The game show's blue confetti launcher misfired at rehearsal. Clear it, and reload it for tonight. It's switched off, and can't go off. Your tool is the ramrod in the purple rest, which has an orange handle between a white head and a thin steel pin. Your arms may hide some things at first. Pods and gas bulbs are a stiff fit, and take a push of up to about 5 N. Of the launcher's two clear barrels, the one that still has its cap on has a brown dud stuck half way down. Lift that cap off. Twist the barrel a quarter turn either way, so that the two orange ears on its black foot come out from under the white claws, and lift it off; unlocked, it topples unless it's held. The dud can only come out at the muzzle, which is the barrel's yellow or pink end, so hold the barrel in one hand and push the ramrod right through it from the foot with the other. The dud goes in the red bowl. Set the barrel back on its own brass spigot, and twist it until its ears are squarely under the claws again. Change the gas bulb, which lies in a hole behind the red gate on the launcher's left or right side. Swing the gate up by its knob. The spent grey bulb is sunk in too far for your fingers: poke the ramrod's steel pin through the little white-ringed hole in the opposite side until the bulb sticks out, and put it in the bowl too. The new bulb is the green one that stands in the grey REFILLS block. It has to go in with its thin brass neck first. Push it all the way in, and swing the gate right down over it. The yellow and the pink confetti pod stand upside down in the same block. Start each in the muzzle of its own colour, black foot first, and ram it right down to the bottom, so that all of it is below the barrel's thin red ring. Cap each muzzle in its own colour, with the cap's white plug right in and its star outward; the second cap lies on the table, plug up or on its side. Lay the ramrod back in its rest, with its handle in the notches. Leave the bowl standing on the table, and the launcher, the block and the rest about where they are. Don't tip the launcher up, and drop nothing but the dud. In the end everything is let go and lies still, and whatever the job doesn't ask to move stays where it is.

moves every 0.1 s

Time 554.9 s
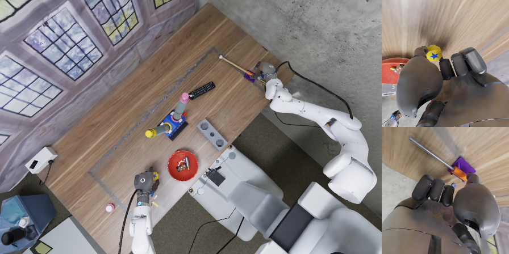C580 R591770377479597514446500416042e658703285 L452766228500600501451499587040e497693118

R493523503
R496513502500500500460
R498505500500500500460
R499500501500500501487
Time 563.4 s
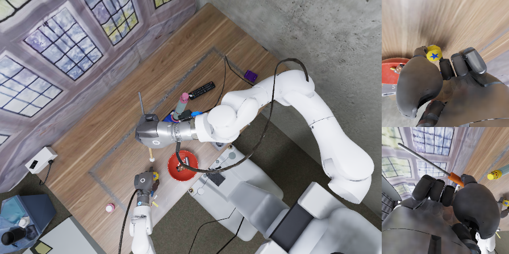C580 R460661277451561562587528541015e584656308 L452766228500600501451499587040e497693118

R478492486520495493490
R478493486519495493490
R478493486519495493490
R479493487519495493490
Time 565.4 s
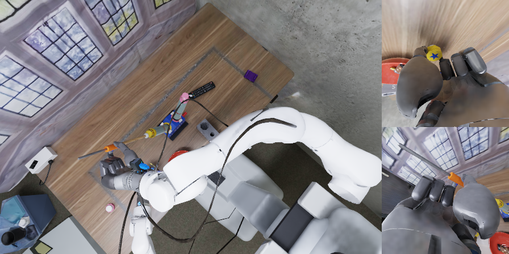C580 R437659259445517582573462557015e555624270 L452766228500600501451499587040e497693118

R499498502
R500498502
R500498501
hold
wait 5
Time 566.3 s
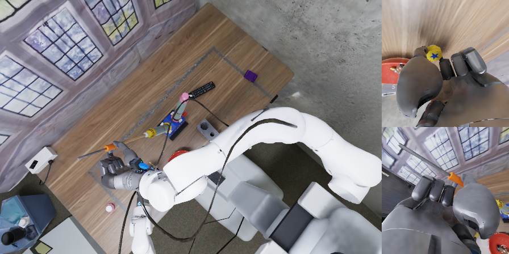C580 R436658260445516582573461557015e555624271 L452766228500600501451499587040e497693118

R503508502
R506516504501500500490
R507524506
R507527505
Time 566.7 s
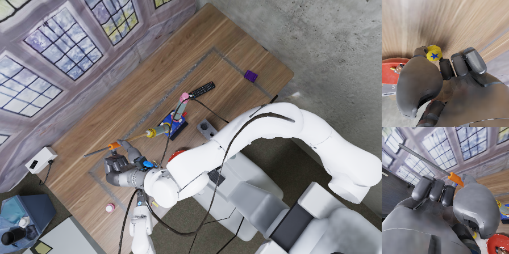C580 R438663262445515582573461556015e556627275 L452766228500600501451500587040e497693118

R507527506
R508529507
R509531507
R509532508
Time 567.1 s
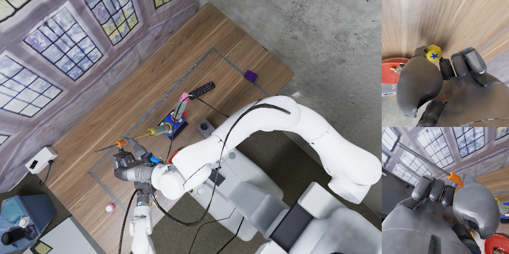C580 R441672265445514582573461556015e558633281 L452766228500600501451500587040e497693118

R509533508
R509533508
R509531507
R509529507
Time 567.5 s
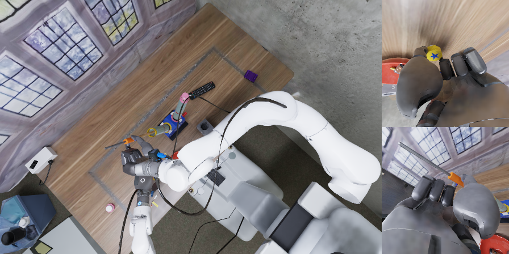C580 R444682268445514582573461556015e560639286 L452766228500600501451500587040e497693118

R508525506
R507523505
R504515503
R504513503
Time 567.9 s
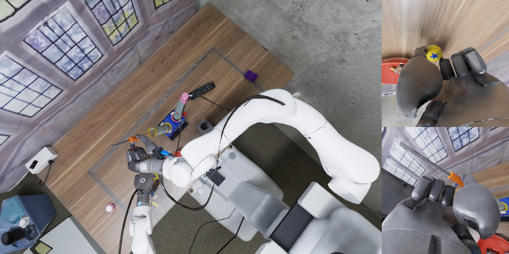C580 R445688270445515582573461556015e561643289 L452766228500600501451500587040e497693118

R504512503
R504512503
R503511502
R503510503
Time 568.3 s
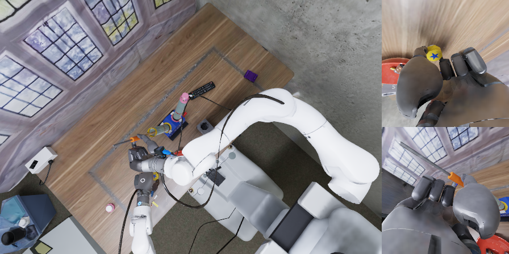C580 R446691270444515582573461556015e562644290 L452766228500600501451500587040e497693118

R503510503
R503510503
R503510502
R503510502
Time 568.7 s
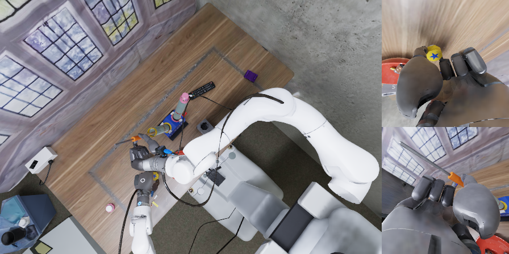C580 R447693271444515582573461556015e562646291 L452766228500600501451500587040e497693118

R504510503
R503507502
R502505502
R501504501
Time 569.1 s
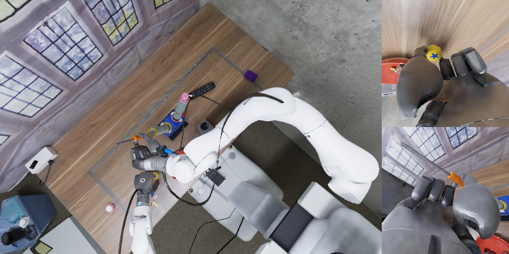C580 R447694272445515582573461556015e562646291 L452766228500600501451500587040e497693118

R501504501
R501504501
R501504501
R501504501
R501504501
R501504501
R501503501
R502503500
R502503500
R501503500
R497490496
R493476492
R489463489
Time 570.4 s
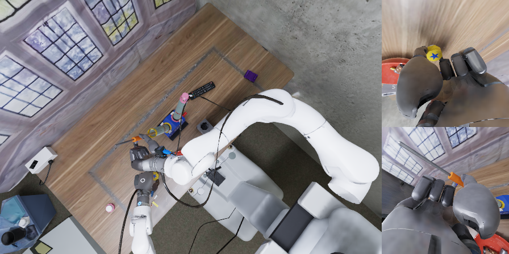C580 R447692270445517582572459556015e561644289 L452766228500600501451500587040e497693118

R486453488
R486452488
R489464491
R489464491
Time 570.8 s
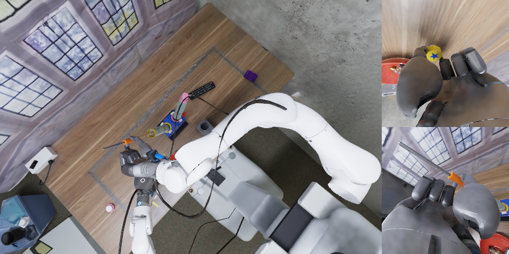C580 R443679267445516582572460556015e558636283 L452766228500600501451500587040e497693118

R489462490
R487454487
R490464491
R491465491
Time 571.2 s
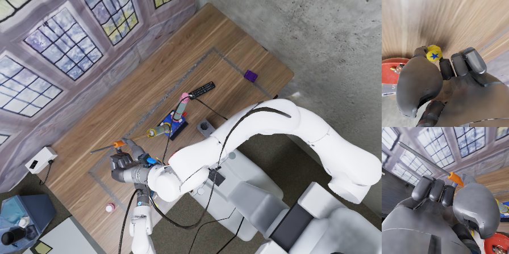C580 R439668263445516582572460556015e556630277 L452766228500600501451500587040e497693118

R490463489
R491467490
R500472501497502504490
R509476511495503505490
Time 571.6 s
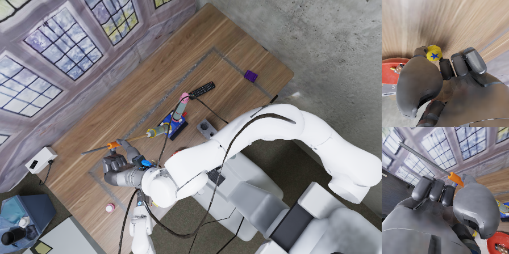C580 R439659263447518583574462556015e556625274 L452766228500600501451500587040e497693118

R514478516493504506490
R518485516491503505490
R519489517491503505490
R519488518491504506490
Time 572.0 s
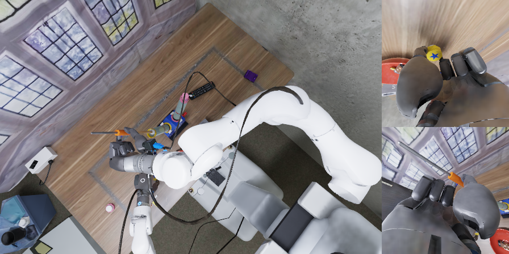C580 R446655272451524584579473555015e563627286 L452766228500600501451500587040e497693118

R519488517491504506490
R519487517491504506490e522504526
R519487518491504506490e523504525
R519486519492504506490
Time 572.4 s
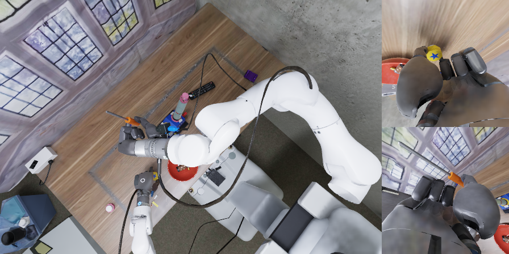C580 R453653279454531583584484552015e570630295 L452766228500600501451500587040e497693118

R520487519492504505490
R520487518492504505490
R519487519493504506490
R520488519493504506490
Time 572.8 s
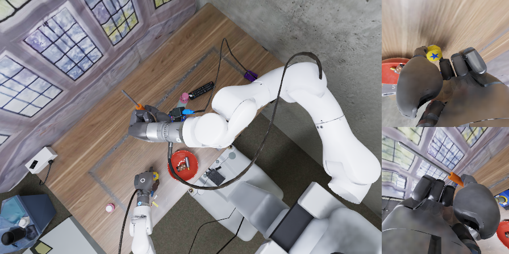C580 R461650288457538582587494548015e579633304 L452766228500600501451500587040e497693118

R520489519493504506490
R520488519494504506490
R520488520494504505490 L498487507501500499490
R520488520495503505490 L496475513503500497490
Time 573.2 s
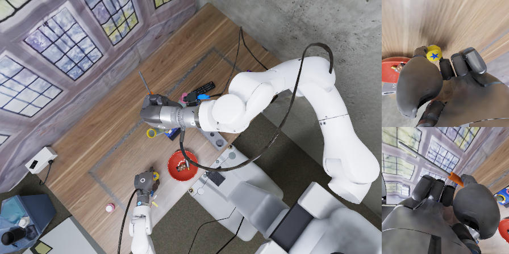C580 R470648298460544581590504542015e589638310 L453764229502600501451501587040e496693119

R517488518496503505490 L492463519505501497490
R514490513497503504490 L490461520505500498490
R512491510497502504490 L489460520505500498490
R508491507498501503490 L492472515504500499490
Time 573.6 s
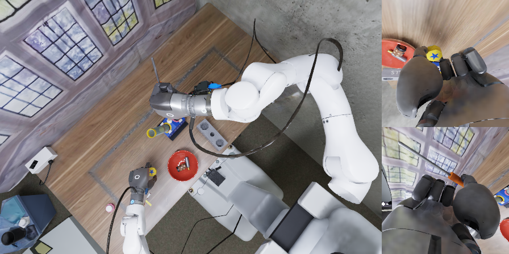C580 R476647304462547580592509538015e596640313 L451752235507600506451498587040e493691122

R508491508499501503490 L492472515504500499490
R510491508499502504490 L494468517505500497490
R513491512498503504490 L493461520506500497490
R509492507499501503490 L493473514504500498490
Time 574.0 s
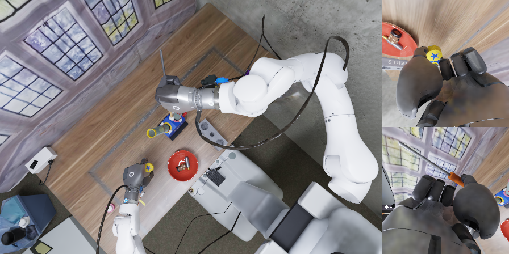C580 R480646309463548580593512535015e601641315 L449741240511599512451495587040e491691125

R508491508499501503490 L494473514504500498490
R510491509499502503490 L495469517504500497490
R513490513498503504490 L493462520505500498490
R508491508499502503490 L493472515504499499490
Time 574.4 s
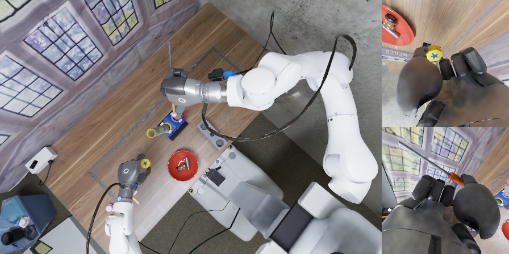C580 R484646313465549580593515532015e606642316 L447730246515598516450493587040e488690129

R508492508500501503490 L494473515504499498490
R510492509500501503490 L495469517504500497490
R513491513499503503490 L493462520505500497490
R508491508499502503490 L494471515504500498490
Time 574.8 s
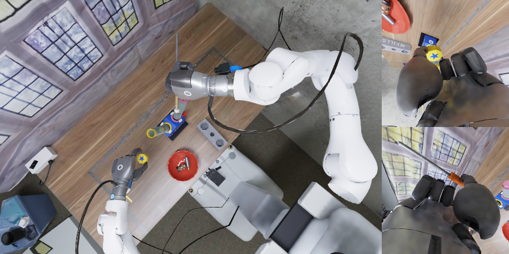C580 R488645318466549580594517530015e611643317 L446720251519596521450491586040e486689134

R511491511500502504490 L497474518504500498490
R516491516500503504490 L500473523505500497490
R513491513500503503490 L500478518504500498490
R512491512500502503490 L501482518503500498490
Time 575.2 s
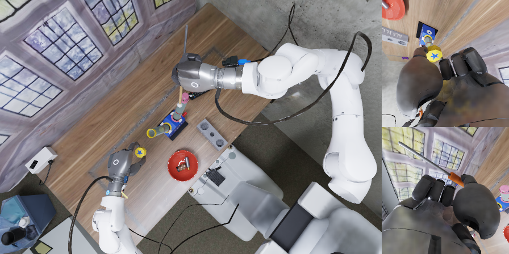C580 R493644323468549581595520526015e618644317 L445712257522594525449489585040e484689139

R516491515500502504490 L503483523503500498490
R521491522500504505490 L506481528505501497490
R521491521500504505490 L506483527505500497490
R520495520500504504490 L506488524503500498490
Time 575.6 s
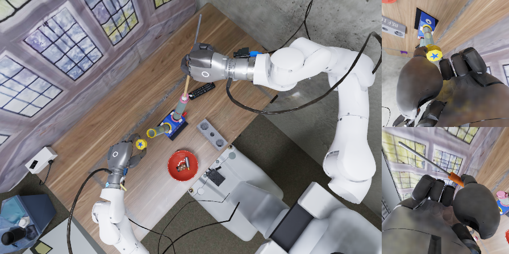C580 R501644332469549582595524521015e627646316 L447708266526592529449487585040e482691144

R520498521501505504490e522509496 L507492522503500499490
R517505518501505505490e522513496 L507496518
R514511514500504505490 L507500515
R510515509501503503490 L507500512501501499490
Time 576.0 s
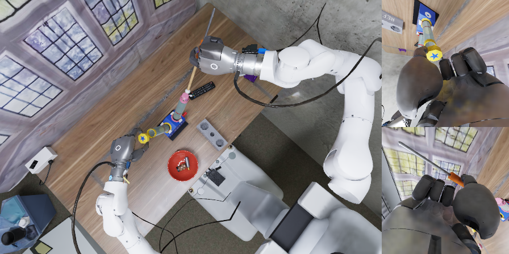C580 R508648339473547584595528515015e635650315 L449708272527591531448487585040e482692148

R507514506501503502490 L506500511
R503507500 L503499507
R501504499501501502490 L503500506
R500503500502501503490e502512499 L502500505
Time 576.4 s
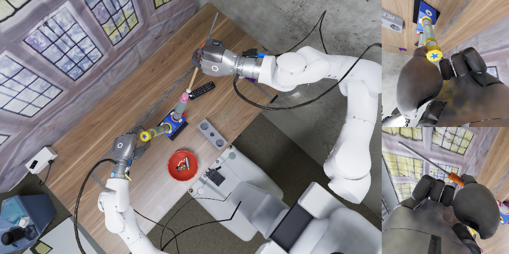C580 R509653341475546585595530512015e639652313 L451709274528591531448487585040e483693149

R500502500e500512500 L503500504
R499503498 L503500504
R500500499 L503502504
R500499499 L504502504
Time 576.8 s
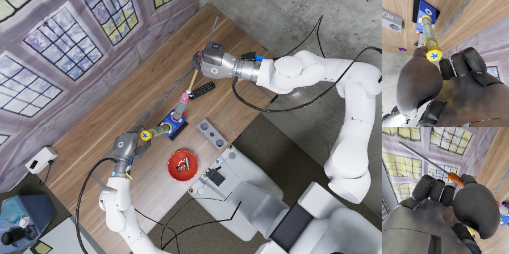C580 R509657341475546585595530512015e640655313 L451710275527591531449486585040e483693150

R499499500501501502490e498509500 L503501503
R499499499e497512500 L502501502
R499501498 L502501502
R499500499 L501501501
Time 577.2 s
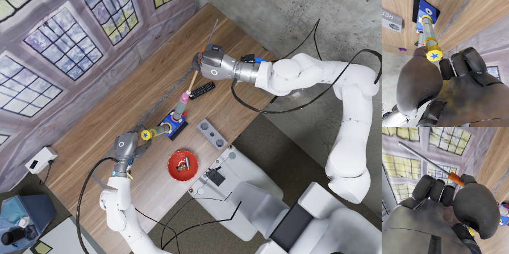C580 R510659341476546585595530511015e639658313 L451710275527591531449486585040e483693150

R499496499 L501501501
R499494499
R499492499
R499492499
R499491499
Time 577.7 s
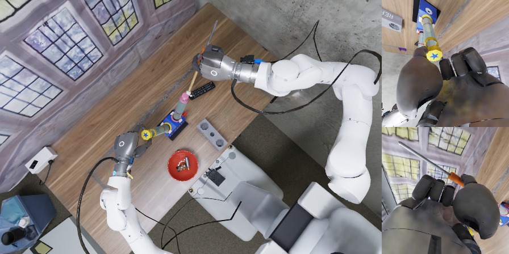C580 R509660341475546585595530511015e640659313 L452710275528591532449486585040e483693150

R499491499
R499493500
R499495500
R499497499
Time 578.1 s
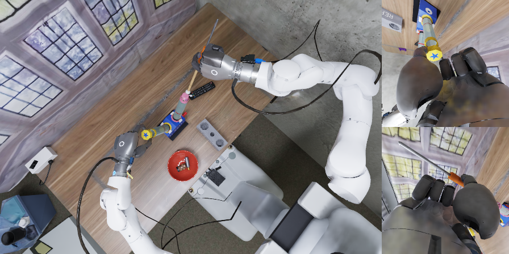C580 R509659341475545586594531511015e640659313 L452710275528591532449486585040e483693150

hold
hold
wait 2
R498508498500501501490 L502504501
R496516495 L504507502
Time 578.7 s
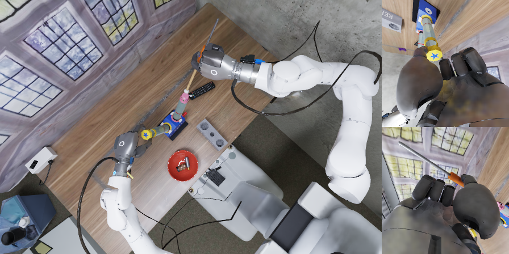C580 R509658340475544586594533511015e639659313 L452711276527591532449486585040e483694150

R495526491 L505509502
R494529491 L504509503
R493529491e495522499 L503508503
R493531490e493525498 L503507502
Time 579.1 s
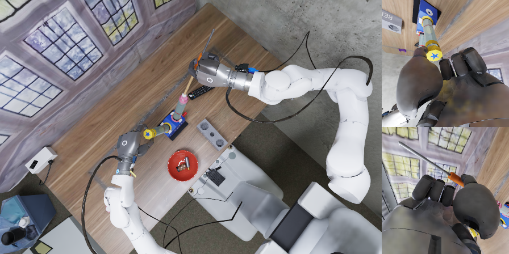C580 R506667338475544586594533510015e638665313 L453714277528591532449486585040e484695150

R493533489 L502506501
R493533490 L502506501
R493535489 L502505502
R493536488 L502505502
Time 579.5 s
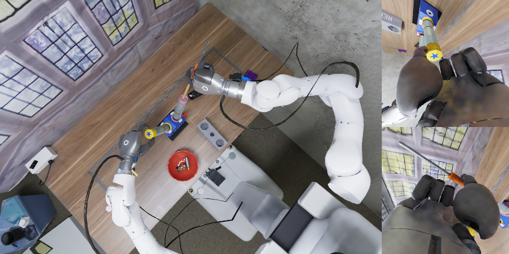C580 R503677335475543586594533510015e636672312 L454716277527591532449486585040e484696151

R493533488 L501503501
R493531489 L501503500
R495527491e496518496 L501503499
R496525492e497516495 L501503499
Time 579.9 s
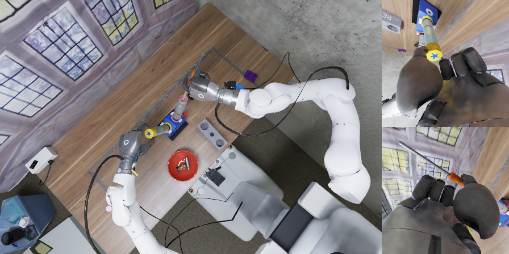C580 R501685332475544586594533511015e634677311 L454716278527591532449485585040e484696151

R498517495 L501503499
R499514496 L501503499
R498514497 L501503499
R499513496 L501502499
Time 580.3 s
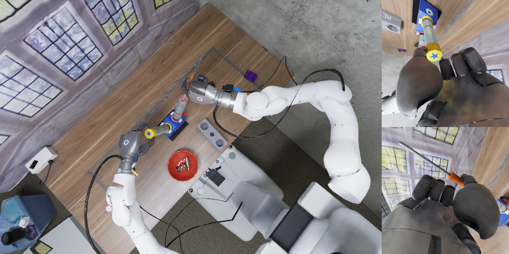C580 R499689330475544586594533511015e634680310 L454716278527591532449485585040e484696151

R499513497 L501502499
R499512497 L501503499
R499512497 L500503499
R499511497 L500502499
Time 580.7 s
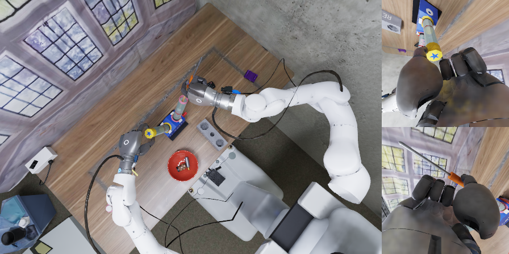C580 R499692329475544586594533511015e633681310 L454716278527591532449485585040e484696151

R499511497 L500502499
R499512497 L501502499
R499512497 L501502499
R500509498 L500502499
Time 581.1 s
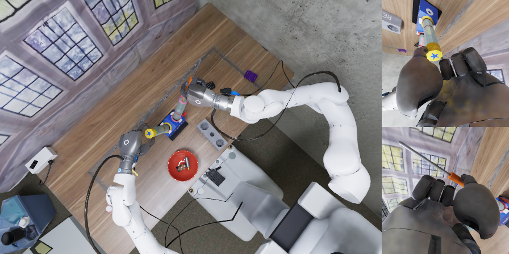C580 R498694329475544586594533511015e633682309 L454716278527591532449485585040e484696151

R500507499 L500502499
R500506499 L500502499
R500505499 L500502499
R501505499 L500502499
R501505499 L500502499
R501505499 L500502499
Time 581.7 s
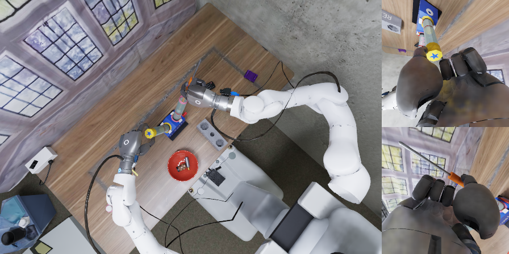C580 R498694329475544586594533510015e633682309 L454716278527591532449485585040e484696151

R500503499 L500502499
R500503499 L500502499
R500503499 L500502499
R500502499 L500502499
R500502499 L500502499
R500502499 L500502499
R500502499 L500502499
R500502499 L500502499
R500502499 L500502499
R500502499 L500502499
R500502499 L500502499
R500502499 L500502499
R504488503 L500502499500500500530
R508475508 L500502499500500500530
R510462513 L500502499500500500524
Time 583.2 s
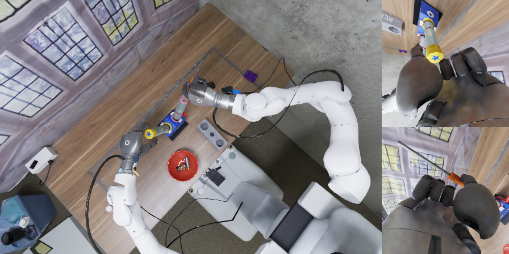C580 R500692329475548584595530511015e634680310 L454718277528591531449486585062e485696151

R511452517502501503490 L499496501
R511450518502501503490 L498495501
R507461514503501503490 L498495501
R510452518503502503490 L494483497
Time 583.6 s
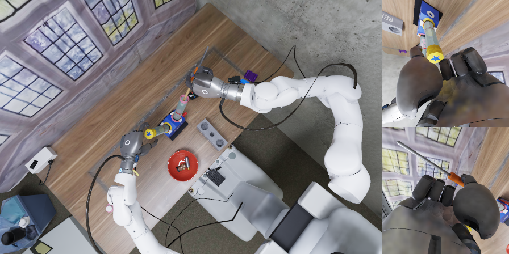C580 R504681333475547585594531511015e637673311 L454718277528591531449486585063e485696150

R514443519 L491472492
R515435524503502503490 L485474486500498502505
R513442522504502503490e498487503 L482481483499496503505
R508461515503502503490e495497502 L488491487499497502500
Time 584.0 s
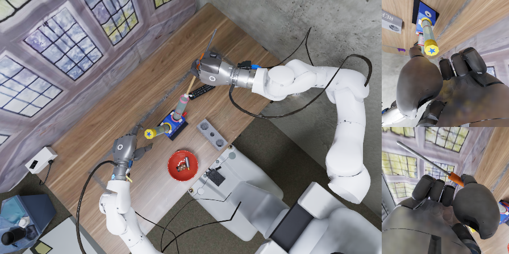C580 R509664339475547585594531512015e638666312 L449709272526591532447486583067e483693147

R510474513500505505490 L490504485498497501500
R515483513497508506490 L489515481497496500500
R521495514495512509490 L485518477497495501500
R522506512494514510490 L485517476497495501500
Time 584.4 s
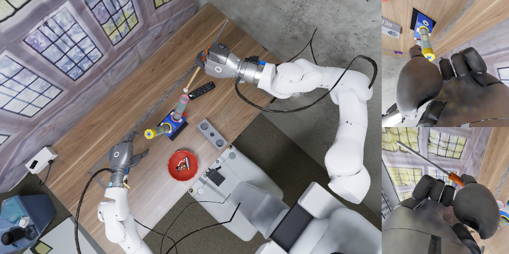C580 R514661343480550584592539498015e642667311 L445713265523592530443488581067e484693142

R523516510493515510490e513529489 L486517476496495501500
R523516510492515510490e507535488 L486517477496495501500
R523517509492514510490 L486517477497495501500
R523515511493513510490 L485518476497495501500
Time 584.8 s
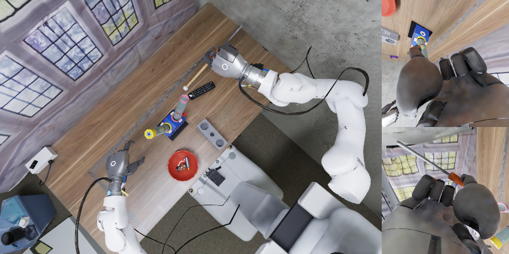C580 R522669347489558581584549476015e646678306 L439719256520594528438490578067e486692135

R522517510493513509490 L485518476497495501500
R522518510493513508490e507524487 L485518476497495501500
R521518508494512508490 L485518476496495501500
R521517509494511508490 L485518476496495501500
